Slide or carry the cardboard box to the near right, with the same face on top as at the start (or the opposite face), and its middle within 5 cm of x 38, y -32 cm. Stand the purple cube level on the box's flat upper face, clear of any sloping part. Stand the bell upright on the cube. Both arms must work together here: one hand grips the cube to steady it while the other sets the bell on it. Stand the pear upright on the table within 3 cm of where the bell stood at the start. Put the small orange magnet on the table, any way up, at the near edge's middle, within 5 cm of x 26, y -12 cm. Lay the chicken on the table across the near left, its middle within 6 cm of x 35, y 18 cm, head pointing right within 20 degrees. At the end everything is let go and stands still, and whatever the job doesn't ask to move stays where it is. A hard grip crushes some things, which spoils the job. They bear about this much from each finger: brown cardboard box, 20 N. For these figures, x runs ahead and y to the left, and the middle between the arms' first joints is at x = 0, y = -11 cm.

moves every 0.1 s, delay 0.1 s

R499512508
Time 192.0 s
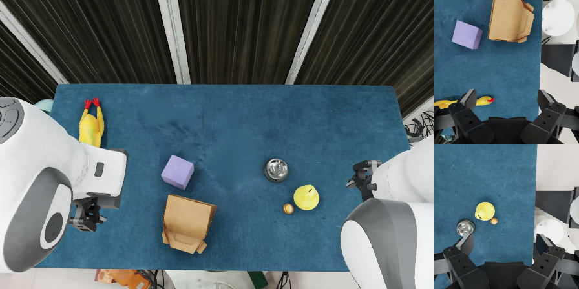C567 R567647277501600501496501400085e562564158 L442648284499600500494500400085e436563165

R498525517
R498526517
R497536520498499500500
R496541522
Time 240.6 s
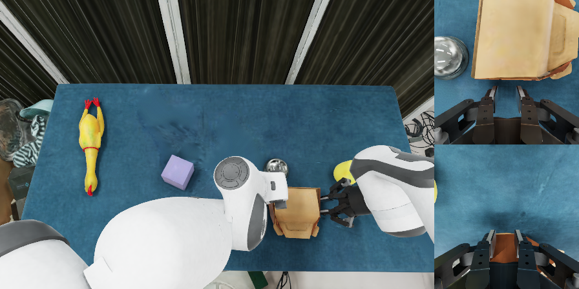C567 R576713291454589505489500401027e571563227 L532713293531595502505500400027e465569237

hold
R502490500500500499540 L499488501500499500540
R504480500500500499540 L497477502500499500540
R504460502499502499540 L489457504499500499540
R503443504499505498540 L481439504498502497540
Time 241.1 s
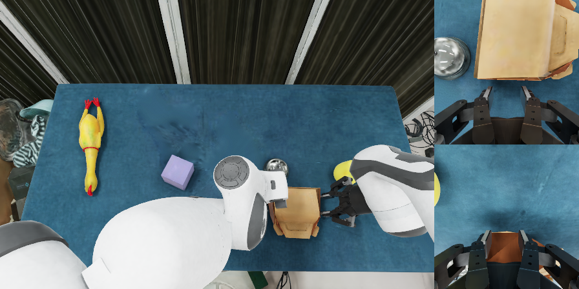C567 R576711292455589504489499401042e570562225 L532711294531595502506501400044e464568236

R497447508497509497539 L468444505496505494537
R490458510496511495530 L455455506495507492527
R484472510494513495522 L446471505494509490518
R486487506495509496513 L457485500495507492509
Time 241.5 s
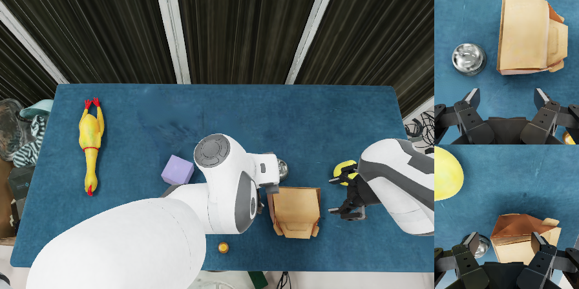C567 R576696295459591505481497402076e568558213 L526697300538593500502499400080e457563229

R486496508494510495505 L460491500495508491500
R488500510494511494500 L463492500495509490500
R488501515494513493500 L460492503494510487500
R491500514496510494500 L468491503495508489500
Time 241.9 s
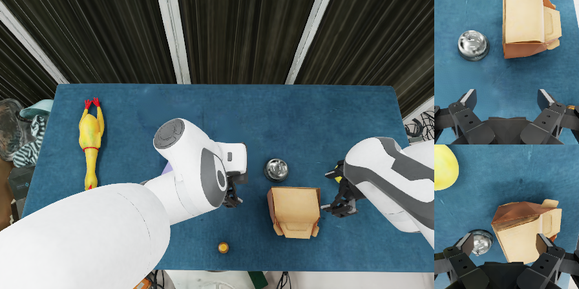C567 R571693297462593503472492404085e567557210 L514696302544589494497495400085e452562228

R490499517497511494500 L467489506496508488500
R490499520497512493500 L467488508496509487500
R488498523496514492500 L464489510495509485500
R491499520497511494500 L472491509496507488500
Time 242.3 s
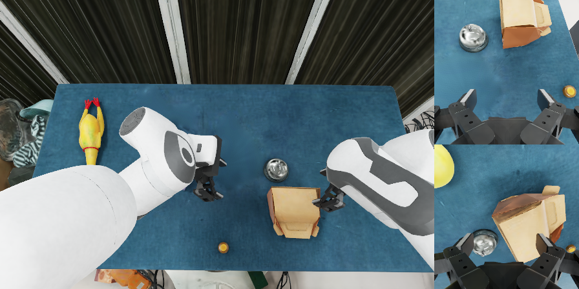C567 R566693300469595502459489409085e565557211 L501695305554583487488492401085e447562231

R490500521497511494500 L470494511496507487500
R490501522497512493500 L470495511496508486500
R489502524497514492500 L465495513495509485500
R490503522498511494500 L471496511496507488500
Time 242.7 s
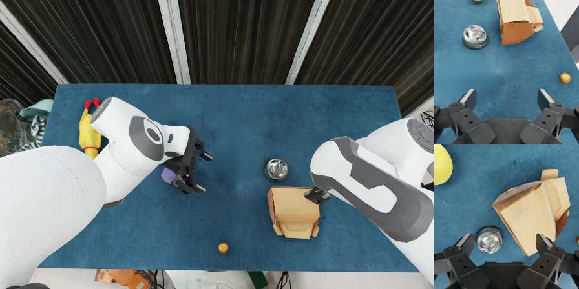C567 R562691303475597502448488415085e564557211 L491693309563576482481492402085e443563235

R489504523498511494500 L468496512496508488500
R489505524497512494500 L465496511496509487500
R488505526497514493500 L460495512495510486500
R490506523498511494500 L466497509496509489500
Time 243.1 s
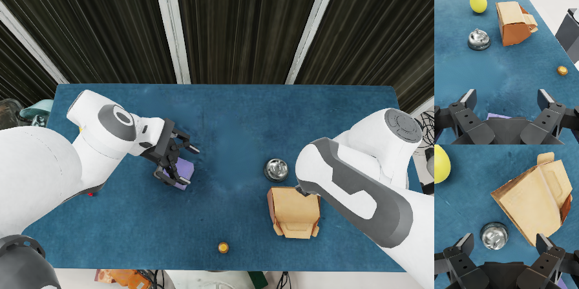C567 R558689307481598502438490422085e563557212 L482692314571567478476494403085e438567242

R488507524498511494500 L463498510496509489500
R487507525498512494500 L462498509496510488500
R486507527498514493500 L458496510496511486500
R488508524498511495500 L464497508496509489500
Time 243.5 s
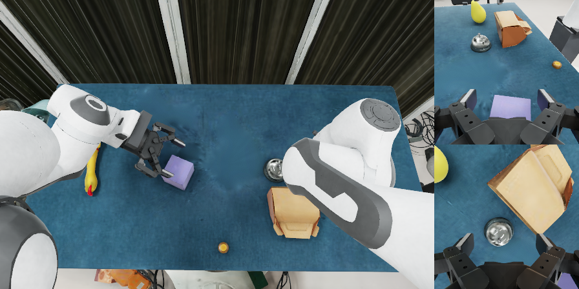C567 R554689310488599502428492431085e562558214 L471691319578557474470496405085e432572249

R486513526498512494500 L463505508496509487500
R486517526498514494500 L465511506496510486500
R485519527498514493500 L466514505496510485500
R488517523498510496500 L474512503496509489500
